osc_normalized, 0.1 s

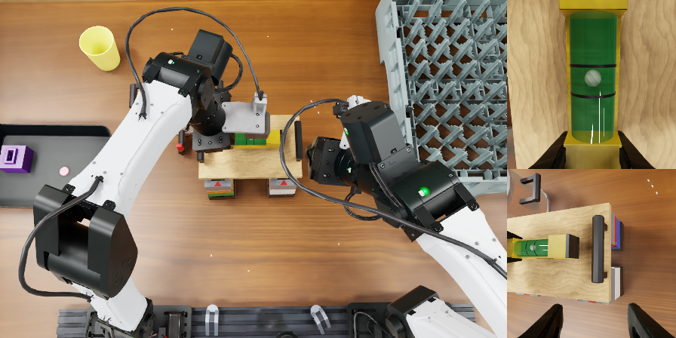R 272 -87 226, 49 34 -80, 2 -92 -38, 44. L 332 74 152, 1 -26 -96, -100 0 -1, 28. Camera 33 24 898, 30 0 -95, -1 -100 -1

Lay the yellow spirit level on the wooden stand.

[0.000, 0.000, 0.000, 0.000, 0.000, 0.000, 0.05, 0.000, 0.001, -0.003, -0.002, -0.003, 0.000, 0.61]
